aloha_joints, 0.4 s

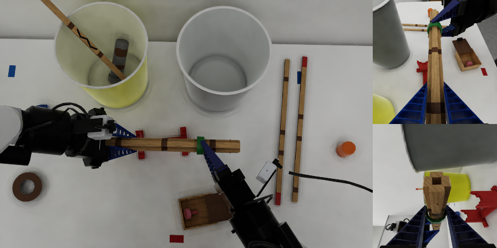R joints 4 -39 48 -108 -57 -28 -38, 348 -54 172, 88 48 1, 0 1 -100, 39. L joints -38 66 -44 -96 -58 -54 -10, 349 102 172, -1 -82 -57, -100 1 0, 28. Camera 183 -17 1034, 24 0 -97, 1 -100 0
[-0.660, 1.151, -0.763, -1.673, -1.014, -0.938, -0.180, 0.27, 0.062, -0.683, 0.836, -1.892, -0.992, -0.485, -0.666, 0.37]

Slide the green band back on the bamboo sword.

[-0.661, 1.151, -0.763, -1.673, -1.014, -0.939, -0.180, 0.11, 0.065, -0.644, 0.834, -1.888, -0.995, -0.465, -0.695, 0.26]
